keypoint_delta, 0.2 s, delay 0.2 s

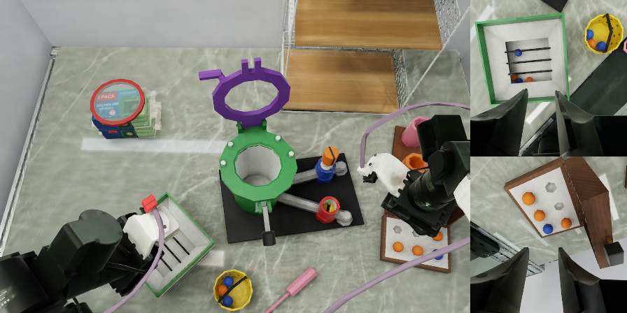R 330 730 209, -1 100 5, 56 -3 82, 34. L -170 676 135, 48 77 42, 62 3 -78, 31. Camera 869, -3 90 43, 100 3 0

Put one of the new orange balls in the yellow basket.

R483538486524500491485502498 L499498502508483523507486511
